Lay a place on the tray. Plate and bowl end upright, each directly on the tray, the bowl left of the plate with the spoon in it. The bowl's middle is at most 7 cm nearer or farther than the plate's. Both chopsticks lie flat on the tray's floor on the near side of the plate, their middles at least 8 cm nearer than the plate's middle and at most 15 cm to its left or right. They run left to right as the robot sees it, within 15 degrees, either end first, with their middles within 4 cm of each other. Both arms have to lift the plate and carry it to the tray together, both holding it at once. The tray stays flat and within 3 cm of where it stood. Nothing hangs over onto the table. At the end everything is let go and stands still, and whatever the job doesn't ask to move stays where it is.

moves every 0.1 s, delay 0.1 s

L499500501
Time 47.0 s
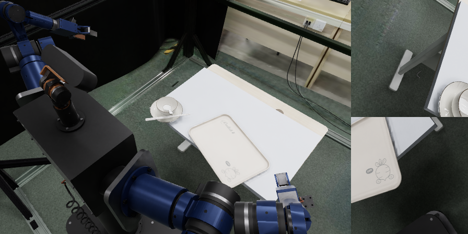C550 R570668319534582545516542411076 L397669515554564554584458466075

L496500503500498501500
L495498507500496500500
L493497510500494500500
L491496512499492500500
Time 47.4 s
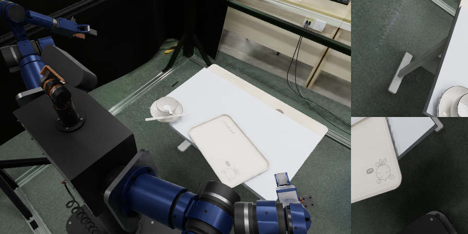C550 R570668319534582545516542411076 L396668518553563557585456470075

L490495514499492501500
L489493515500491501500
L490492516501490500500
L493490518501490499500
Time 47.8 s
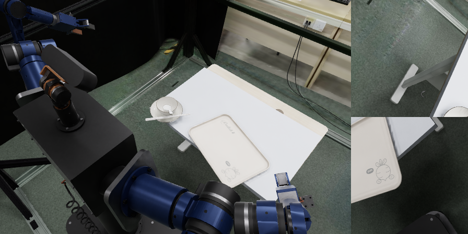C550 R570668319534582545516542411076 L393664524546562564587454482075

L494490518500490499500
L496490517500491499500
L501491517500491498500
L506492516499492498500
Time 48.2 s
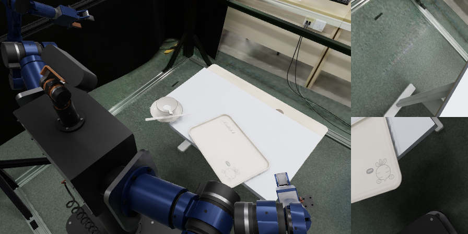C550 R570668319534582545516542411076 L392659532539560570586449496075

L510495514499493498500
L516497512499493497500
L521502509497494496500
L526508507495496496500
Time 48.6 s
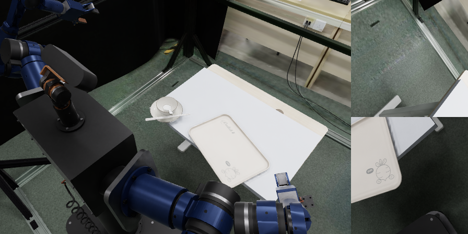C550 R570668319534582545516542411076 L399656537536559572581442506075

L529515504494497496500
L533521500492497495500
L535528495490497495500
L536535491489497495500
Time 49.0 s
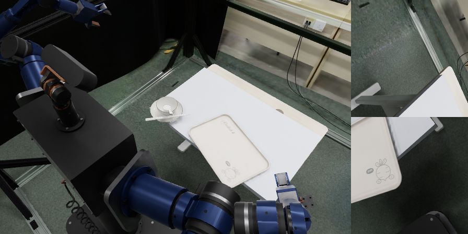C550 R570668319534582545516542411076 L414664538539564566574435519075

L536542486486497495500
L535549480484497496500
L532554476483496496500
L529558470482495496500
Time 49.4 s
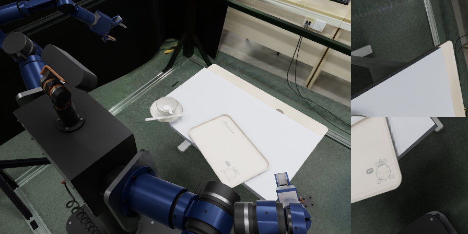C550 R570668319534582545516542411076 L431682530543574552565435539075

L525560465480494496500
L521561461479493497500
L516560458479492498500
L512558454478492498500
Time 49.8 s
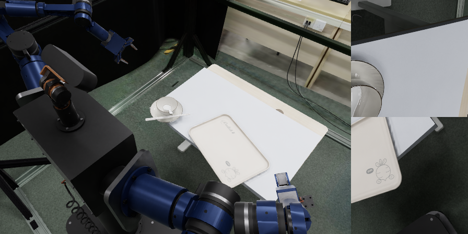C550 R570668319534582545516542411076 L441707514544584533554446565075

L508556453478491499500
L504553452479490500500
L501548452480490500500
L499543453481490501500
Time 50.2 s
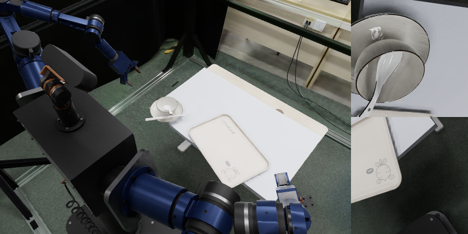C550 R570668319534582545516542411076 L445728494544589511540470587075

L498538456483491502500
L497532459484492502500
L496527463486492502500
L495522469489493502500
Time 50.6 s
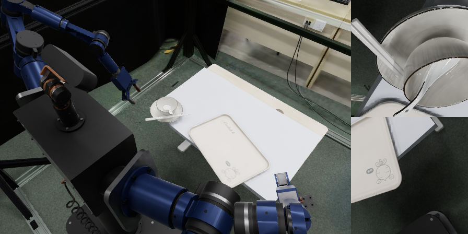C550 R570668319534582545516542411076 L445742477542591495527493596075

L496517475491495501500
L496513482493496501500
L496508489496498501500
L498504495
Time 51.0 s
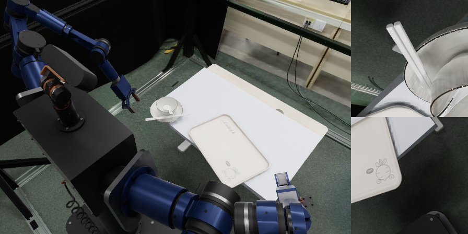C550 R570668319534582545516542411076 L444746470542590489521503598075

L498502497
L498502498
L498502498
L498502498
L498502498
L499501499
hold
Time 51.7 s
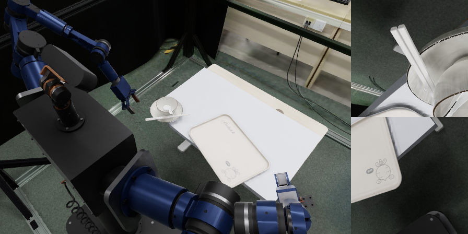C550 R570668319534582545516542411076 L444747470542590488521503598075

hold
L505503497500497499495
L510505495501495498495
L511506494501495498489
L511506494500495498489
L511507495501494497489
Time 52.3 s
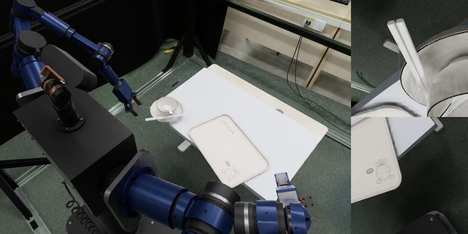C550 R570668319534582545516542411076 L448750468545589493511502599063

L511507495501493497489
L510507493501494497489
L510507494501493497489
L510508495500493497489
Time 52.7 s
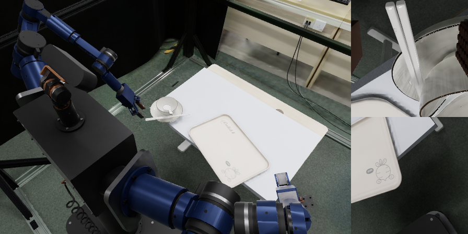C550 R570668319534582545516542411076 L453753467550587500499500600047

L510508495500493497489
L509509496501493497489
L509511496501493497491
L508511496501493497495
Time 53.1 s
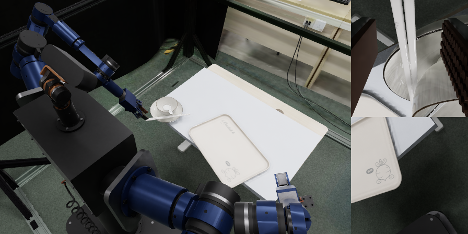C550 R570668319534582545516542411076 L457757465553584507487500599032

L505511497500497498500
L502513498
L501511501
L501509499
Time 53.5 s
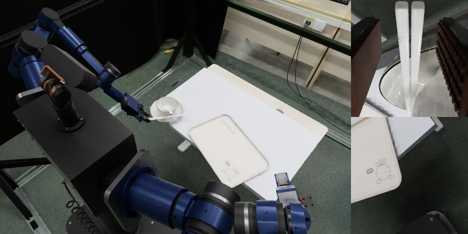C550 R570668319534582545516542411076 L459761465555583509484500599030

L500505500500500500495
L500501500500500500495
L500500500500499500489
L500500500500499500489
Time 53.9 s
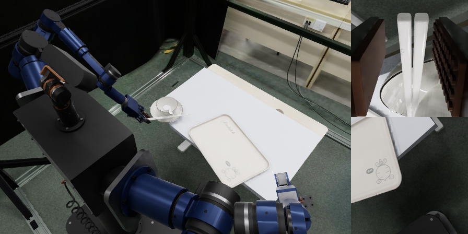C550 R570668319534582545516542411076 L459763465555583509483500599023

L500500500500500500489
L500500500500500500491
L500500500500500500493
L500500500500500500494
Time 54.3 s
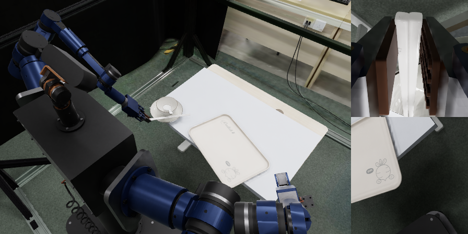C550 R570668319534582545516542411076 L459763465555583509483500599011

L500500500500500500495
L500500500500500500495
L501494491500500500505
L503488482
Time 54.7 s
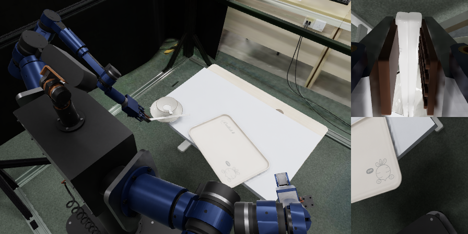C550 R570668319534582545516542411076 L459762464554584510483500599010

L505482474
L506479469
L506473475
L504468483
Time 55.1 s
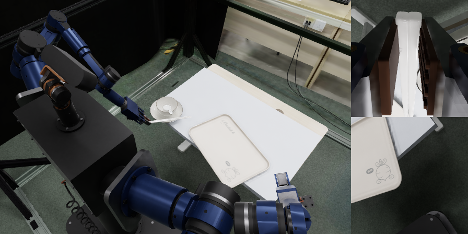C550 R570668319534582545516542411076 L460753452554584509483500599010

L504465495
L504463502
L505464511502508499500
L506466516503516499500
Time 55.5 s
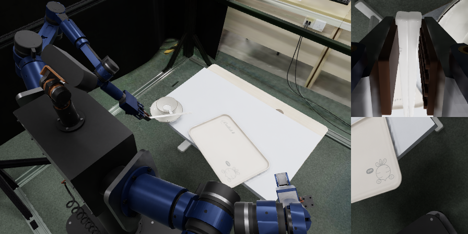C550 R570668319534582545516542411076 L462738452555584506490499600010

L504480513502508499500
L501495507
hold
hold
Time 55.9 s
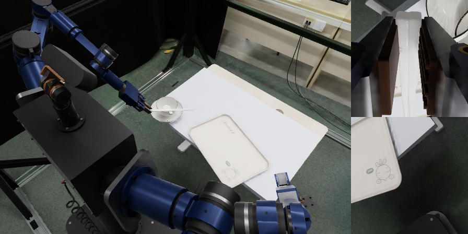C550 R570668319534582545516542411076 L463733455556583504497498600010

hold
L501500500
L503502500500502501500
L505505501501503502500
L507507501501504502500
L510509500501506502500
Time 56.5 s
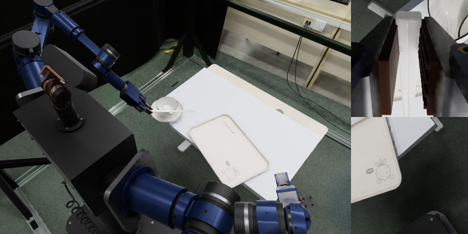C550 R570668319534582545516542411076 L464734455555584502501497600010

L512511501502506503500
L514513499502507504500
L517514497501509504500
L519514497501510504500
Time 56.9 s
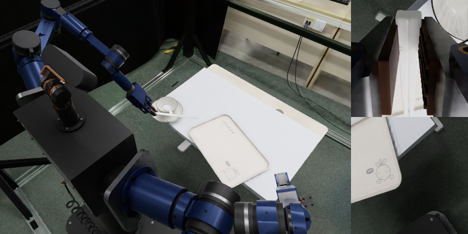C550 R570668319534582545516542411076 L470739455550586499512494599010

L521515496501510504500
L523515494501511503500
L525515492501511503500
L526515490500511502500
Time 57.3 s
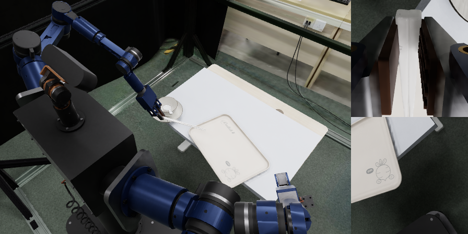C550 R570668319534582545516542411076 L481746453544589492531493595010

L528514488500513501500
L529513487500513501500
L530512486499512500500
L531511485499512499500
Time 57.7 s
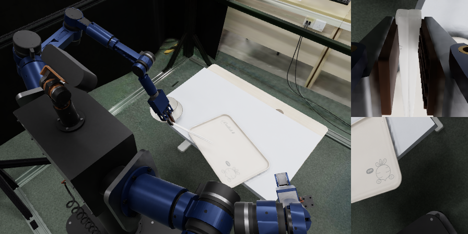C550 R570668319534582545516542411076 L493752448541590484550493586010

L532510484499511499500
L532509483499511498500
L531508483499511497500
L531507484499510496500
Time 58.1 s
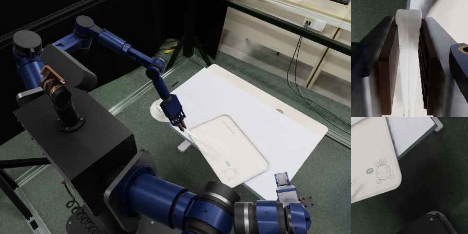C550 R570668319534582545516542411076 L507756442540588476564492576010

L530506484499510496500
L528505485500509496500
L526503486500508496500
L524503486500507496500
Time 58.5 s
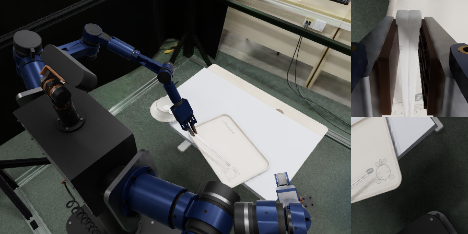C550 R570668319534582545516542411076 L520757436542585469574487566010

L522502488500506496500
L519502490500505496500
L516501492500504496500
L512501493500504497500
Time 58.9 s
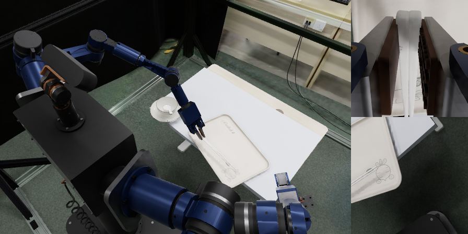C550 R570668319534582545516542411076 L528758432545583466578482560010

L508501495500503498500
L505500497
L502500499
hold
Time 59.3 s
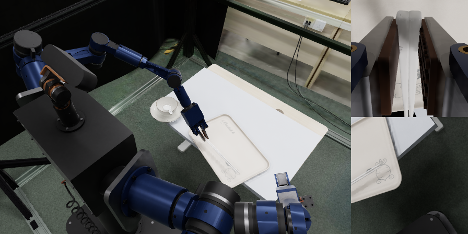C550 R570668319534582545516542411076 L531758431545582465579481558010

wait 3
L500506499
L500512500
L500513499
L500511499
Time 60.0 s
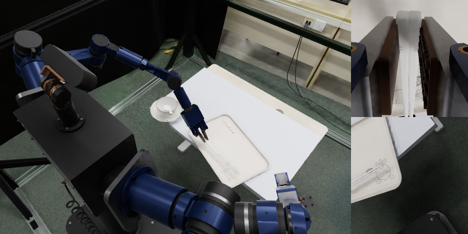C550 R570668319534582545516542411076 L531762431545582465579480557010

L500509500
L500507500
L500505500
L499503500500500500514
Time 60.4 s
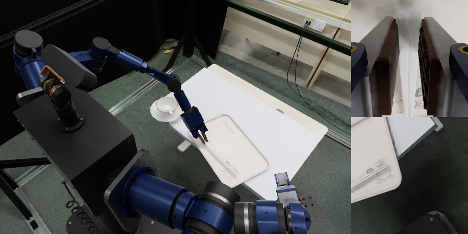C550 R570668319534582545516542411076 L531765431545582465579481557010

L500502500500500500513
L500501500500500500510
hold
L500489500
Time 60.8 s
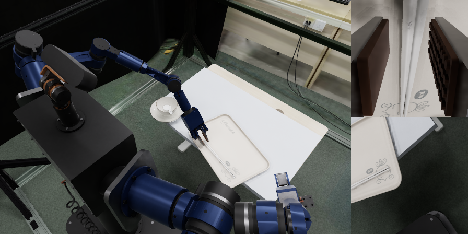C550 R570668319534582545516542411076 L531766431545582465579480557022

L500478500
L495467504495493502540
L490461508491487504540
L486460513491486505540
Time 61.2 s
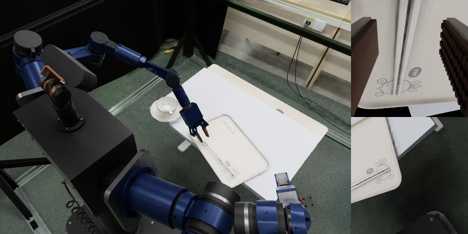C550 R570668319534582545516542411076 L528753431546581464573488567053

L483461514490486505522
L481462515490486504511
L481463515491485504500
L481463515491485505500
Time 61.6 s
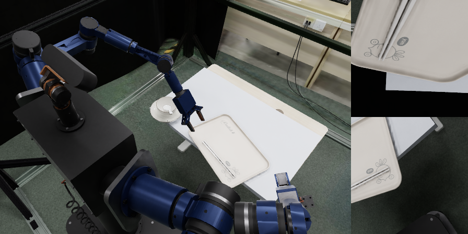C550 R570668319534582545516542411076 L520737436548579462556506582074

L480463515490486505500
L489479510495493502500
L498495505
hold
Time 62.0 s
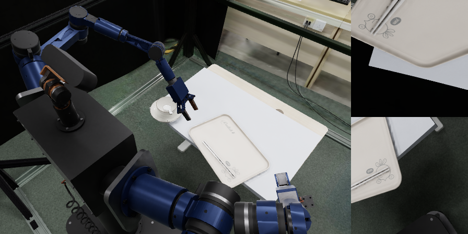C550 R570668319534582545516542411076 L515727441550577461545515588074

hold
L497502501498499500500
L491504504495496502500
L482507509491492505500
L473508513486489506500
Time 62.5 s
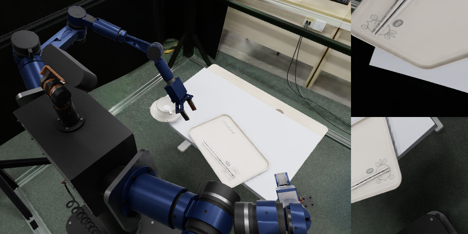C550 R570668319534582545516542411076 L511728442550576458540523589074

L466510517483485508500
L461511522481482509500
L457511527479479510500
L454512532478476511500
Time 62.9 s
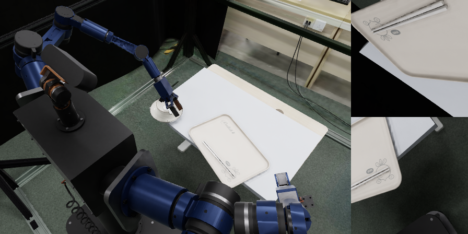C550 R570668319534582545516542411076 L497732449552570451516549586074

L452511535480474511500
L450512537481472512500
L449512539482472512500
L448513539484473512500
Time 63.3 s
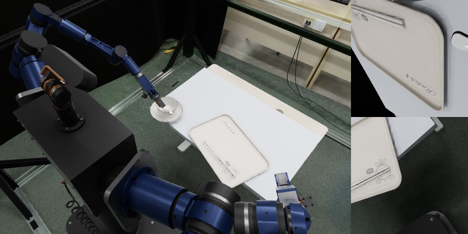C550 R570668319534582545516542411076 L474737465562563454470574560074

L449513538486474511500
L452512534489476511500
L456512529491479510500
L462509523493483508500
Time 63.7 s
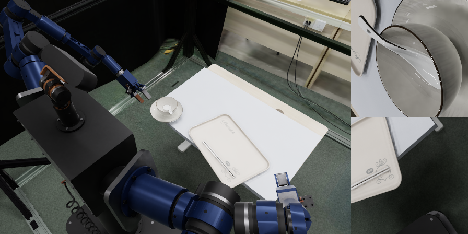C550 R570668319534582545516542411076 L454742480567566465442575530074

L471507516495487507500
L483504510498492504500
L494501504
hold
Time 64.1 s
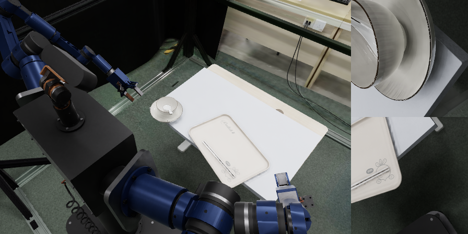C550 R570668319534582545516542411076 L446744485567569471434572519074

hold
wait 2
R501499500
R504496500500501500500
R507492500500502499500
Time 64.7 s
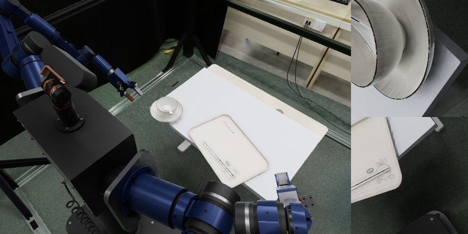C550 R571668319534582545516543411076 L446744485567569471434572519074

R511488500500503498500
R515484502500503498500
R518481503499504497500
R521477505499504496500
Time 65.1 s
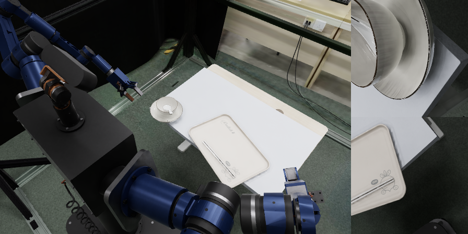C550 R577661321539581544513542410076 L446744485567569471434572519074

R524474508499504495500
R526471513498504495500
R527469518497503494500
R528469525497502493500
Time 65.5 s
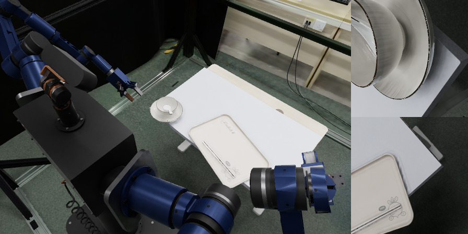C550 R588648327548578541511540409076 L446744485567569471434572519074

R528469534497500492500
R527472543497499492500
R525476552496497492500
R522482562495495492500
